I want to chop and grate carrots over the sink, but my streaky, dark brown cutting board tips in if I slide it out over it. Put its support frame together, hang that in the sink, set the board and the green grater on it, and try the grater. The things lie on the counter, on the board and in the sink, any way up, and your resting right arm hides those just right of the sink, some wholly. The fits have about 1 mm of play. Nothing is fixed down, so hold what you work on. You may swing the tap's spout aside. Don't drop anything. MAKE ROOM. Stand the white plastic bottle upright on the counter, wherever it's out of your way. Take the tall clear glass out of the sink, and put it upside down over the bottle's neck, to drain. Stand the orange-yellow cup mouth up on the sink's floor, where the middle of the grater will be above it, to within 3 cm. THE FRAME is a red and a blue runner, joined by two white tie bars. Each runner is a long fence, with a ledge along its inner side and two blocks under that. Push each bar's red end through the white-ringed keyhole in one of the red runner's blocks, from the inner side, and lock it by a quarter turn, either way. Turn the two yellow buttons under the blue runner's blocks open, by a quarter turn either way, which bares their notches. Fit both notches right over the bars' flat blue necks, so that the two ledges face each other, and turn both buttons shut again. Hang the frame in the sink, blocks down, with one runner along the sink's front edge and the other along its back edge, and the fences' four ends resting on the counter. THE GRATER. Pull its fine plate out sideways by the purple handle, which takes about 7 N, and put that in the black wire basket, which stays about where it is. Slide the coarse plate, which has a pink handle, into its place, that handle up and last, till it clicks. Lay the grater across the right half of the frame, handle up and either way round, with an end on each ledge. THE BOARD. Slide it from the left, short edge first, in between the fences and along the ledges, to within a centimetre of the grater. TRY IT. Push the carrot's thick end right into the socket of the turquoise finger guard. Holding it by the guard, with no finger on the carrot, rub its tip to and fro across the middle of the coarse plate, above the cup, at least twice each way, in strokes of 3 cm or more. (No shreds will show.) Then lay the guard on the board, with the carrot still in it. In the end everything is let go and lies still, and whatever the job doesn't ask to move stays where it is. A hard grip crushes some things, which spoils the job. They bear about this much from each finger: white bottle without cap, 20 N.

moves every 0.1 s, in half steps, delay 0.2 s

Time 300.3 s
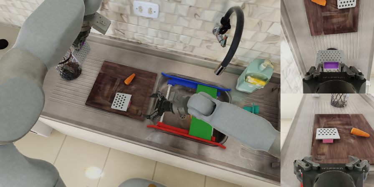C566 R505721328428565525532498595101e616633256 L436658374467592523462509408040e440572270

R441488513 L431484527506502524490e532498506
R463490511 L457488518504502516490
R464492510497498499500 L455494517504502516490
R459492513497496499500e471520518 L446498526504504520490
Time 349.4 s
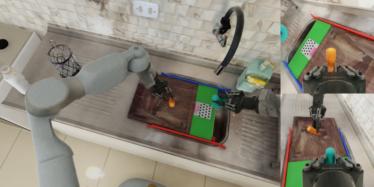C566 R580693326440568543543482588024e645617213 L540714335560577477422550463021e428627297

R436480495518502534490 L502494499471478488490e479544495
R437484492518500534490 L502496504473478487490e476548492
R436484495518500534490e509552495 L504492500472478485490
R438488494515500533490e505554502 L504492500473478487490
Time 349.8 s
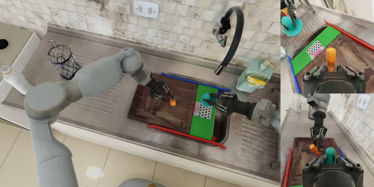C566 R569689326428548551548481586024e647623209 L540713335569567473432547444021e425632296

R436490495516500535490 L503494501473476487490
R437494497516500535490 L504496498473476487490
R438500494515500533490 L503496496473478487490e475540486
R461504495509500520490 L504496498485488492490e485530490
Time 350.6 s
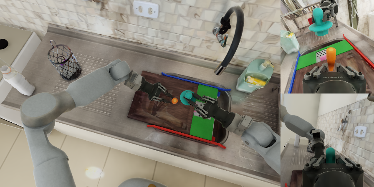C566 R545684327418500557556483581024e647641214 L541710334587543475460530413021e416644292

R485506501506500511490e495546503 L502494499493494495490
R488504502504502512490 L502496499493494495490
R486508503505502509490 L502498499494494497490
R487506500504500507490 L502498499494494497490
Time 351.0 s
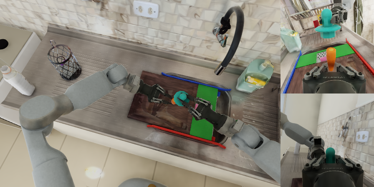C566 R539685326418491556557485581024e646648217 L541710334589538476466524409021e415646291

R489506501504500507490e495538498 L502496499495494496490
R489504501504502507490e494544494 L502498499495496496490
R489506501502502508490 L502496499494496497490
R493504499501500506490 L500496500
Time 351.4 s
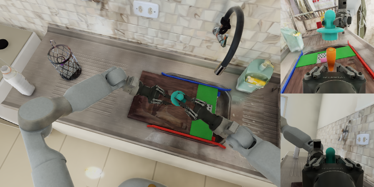C566 R536685327419483556558485580024e644653219 L541710333591535479470520407021e413648290

R498504501
Re498516492
Re500514491 L502498504
L502498504
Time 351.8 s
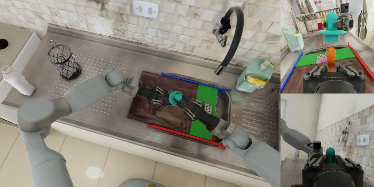C566 R534686327419480556559486580024e643657219 L541710333592533479472518406021e412648289

R503504501
hold
hold
hold
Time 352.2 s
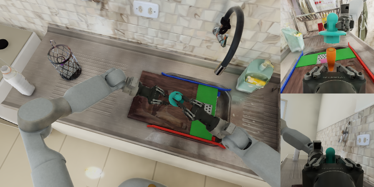C566 R534686327419480556559486580024e643659218 L541710333592533479472519406021e412648289

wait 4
L497496499
L496492497
L495488498501500497490
L495484498
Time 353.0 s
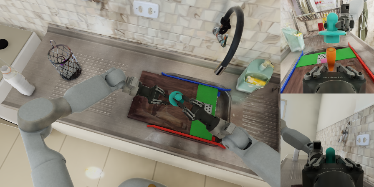C566 R535686327420480556559486580024e643659218 L541710333592533479472518406021e412648289

L494484497
L494484497
L496484497
L498484496
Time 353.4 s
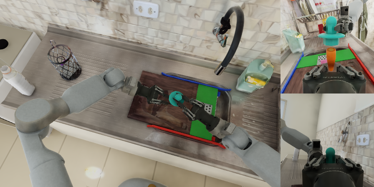C566 R535686327420480556559486580024e643659218 L540708333592532479472519406021e411647288

L498486496
L499486498
L499486498
L499486498
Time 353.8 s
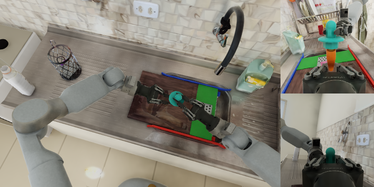C566 R535686327420480556559486580024e643659218 L540706332592532479472519406021e410646288

L501490497502500504490
L504492495505498509490
L501490497506498515490
L494492497505498518490
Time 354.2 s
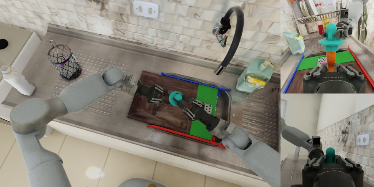C566 R535686327420480556559486580024e643659218 L540704332592534480472519406021e409645288

L491490500508496519490e485484490
L490490498508496519490e485486490
L497482495503498510490
L503478494
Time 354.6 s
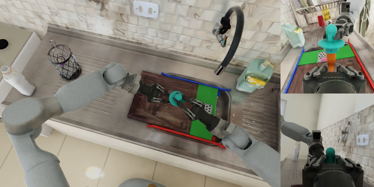C566 R535686327420480556559486580024e643659218 L539704333587546484472520406021e408641287

L500486496
L502484495
L502480495
L503478494
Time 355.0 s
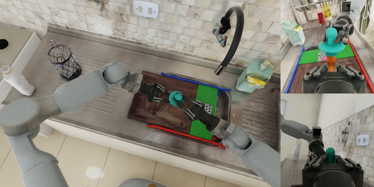C566 R535686327420480556559486580024e643659218 L539702332585551486472519406021e406640286

L503476494
L503480494
L502482495
L503480494
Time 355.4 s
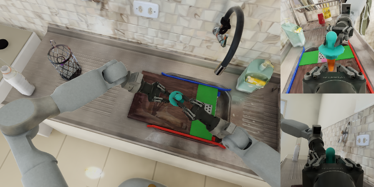C566 R535686327420480556559486580024e643659218 L539700332585551486473519406021e406639285

L503474494
L506474494
L506476494
R503506501 L506478494
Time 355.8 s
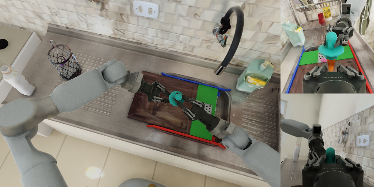C566 R534685327420480556559486580024e643659218 L539699331585552486473519406021e406639285

R503506501 L506478494502502495490
R503506501 L506478494502502495490
R503506501 L506478494
R504508503 L507480496
R504510503 L500500500500500500490
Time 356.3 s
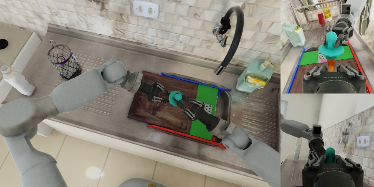C566 R534685327419479555559486580024e643659218 L538699331585551486473519406021e405638285

R504514503 L500500500
R504514503
R504514503
R504514503 L502494499
R504514503 L501490497
R504514503 L501486497
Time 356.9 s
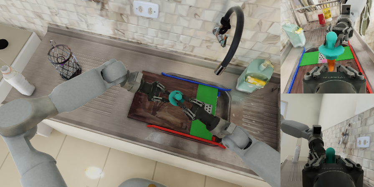C566 R534684327419479555559486580024e643659218 L538698331585551486473519406021e405638285

R504514503 L503484496
R505516502 L503486496
R505518502 L504488495
R505520502 L504488495
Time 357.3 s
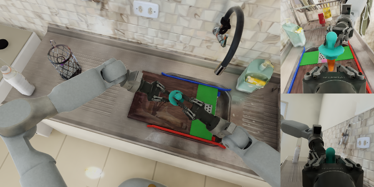C566 R534683327419478555558486580024e643659218 L538697331584552486473519406021e405638285

R505520502 L504488495
R505520502 L504488495
R505520502 L505490497
R505520502 L505490497
R505520502 L505490497
R505520502 L504494498501502497525
R505520502 L504500498501502497525
R505518502 L503504501501500497522
L496524505499498503507
L493530504
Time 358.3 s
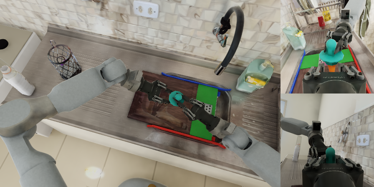C566 R535686327420480556559486580024e643659218 L539695331585550485472520406038e405638285

L491530505
L491528505
L491526505
L491526505
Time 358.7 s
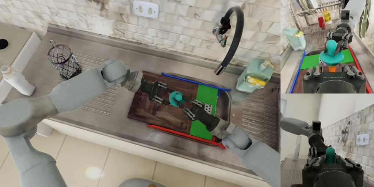C566 R535686327420481556559486580024e643659218 L540695331586549485472520406045e405638285

L490526503
L490524503
L492516502
L495510503
L496508502
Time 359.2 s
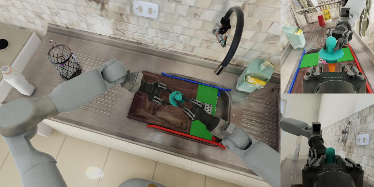C566 R535686327420480556559486580024e643659218 L539697331585550486472520406045e405638285

L496504502
hold
hold
hold
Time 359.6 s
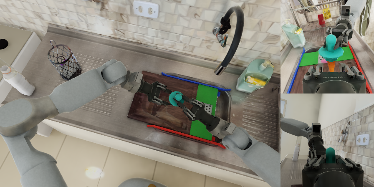C566 R535686327420480556559486580024e643659218 L539698331585551486473519406045e405638285

hold
R512490493 L478488505
R524482485 L457476509
R535484489497504499490 L443464516
R534492491495506498490e513506457 L442460515
R531496490495506498490e510512459 L443460516
R538504491496506500490 L443462516e474508476
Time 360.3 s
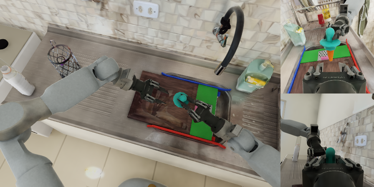C566 R540684325420481557560487579024e645657213 L529695333585551485472519406045e401637281

R544510493493508499490 L440460516e475510475
R547512495493510499490 L440464516
R552522495490512498490 L440466516
R560536498487514498490e508504455 L440464516
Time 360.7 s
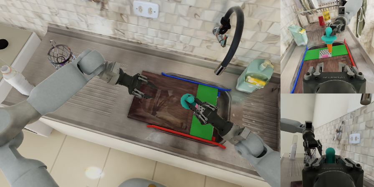C566 R548684323423484562564489576024e648657205 L517688335585551485472519406045e395637276

R563544499486514499490e506508456 L441462517
R562544501488514499490 L441464517
R556544502490514498490 L443464516
R552542504490512498490 L449468515
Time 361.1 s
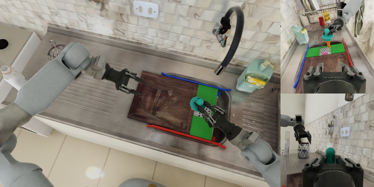C566 R559690322429490569570494571024e649657197 L504682337585551485472518406045e392636272

R537534501493508499490 L465476511
R528532501495506498490 L473480510
R521532500495506498490 L474480507
R519530501496506500490 L477480508
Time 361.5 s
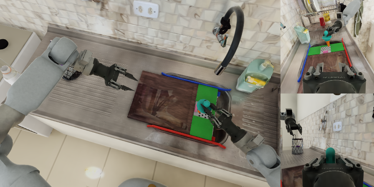C566 R567695323433493574575497567024e649656193 L496678340585551486473519406045e390636270

R514526501e496514493 L481484508
R512522501e496514493 L487486505
R510518502497502499490 L488488504
R508514503 L490488503
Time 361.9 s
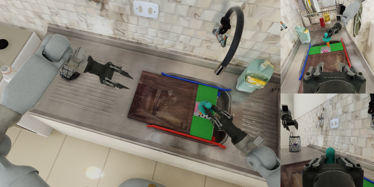C566 R570700323436495576577498564024e649657192 L491675340585551486473519406045e389635269

R508514503 L491488505
R508516503497502499490 L489488506
R505514502 L491488505
R504512500 L496492502
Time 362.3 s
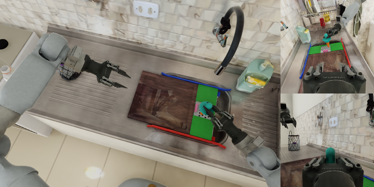C566 R572702323436496577577499564024e649658192 L488674341585551486473519406045e389635268

R502510499 L500492500
R500508500 L500494500
R500506500 L503494501
R500506500 L503494501
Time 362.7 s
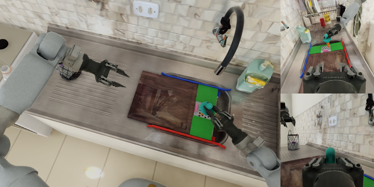C566 R572703323437497577577499563024e649658192 L487673341585551486473519406045e389635268

R500506500 L503494501
R500504500 L503496501
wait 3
R500508500
R501514502
R503516501
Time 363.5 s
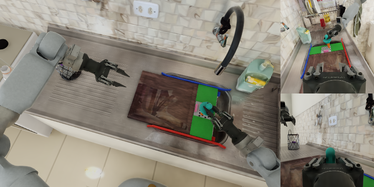C566 R572704323437497577577499563024e649659192 L487673342585551486473519406045e389635268

R503514501502500499490
R501516502
R501516502
R500510500
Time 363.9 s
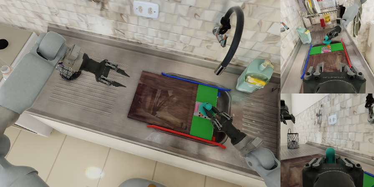C566 R573706323437497577578499563024e649660193 L487673342585551486473519406045e389635268

R501510497e497510495
R501510497e499510494
R501510497
R501510497
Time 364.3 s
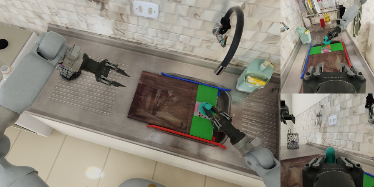C566 R573707324437495577577498563024e648661193 L487673342585551486473519406045e389635268

R501510497
R501510497
R501510497
R518508517
R537508537
R557508556
R564508561
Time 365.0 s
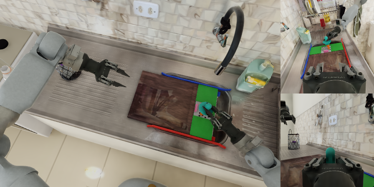C566 R574707325436495576577499564024e648662194 L487673342585551486473519406045e389635268

R500500500500500500490
R500500500500500500490
R500500500
R496498497
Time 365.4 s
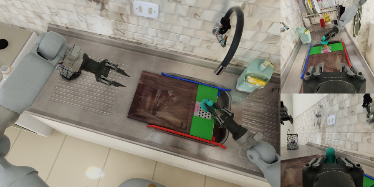C566 R576707328435495576576499565024e648663196 L487673342585551486473519406045e389635268

R495498496
hold
hold
hold
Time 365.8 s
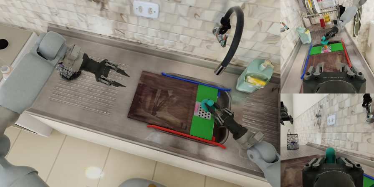C566 R576707328435495576576499565024e648663196 L487673342585551486473519406045e389635268

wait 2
R494500492500512500490
R487500484500522500490
R480498479499512503490
R479500482499510503490
R489500488500514500490
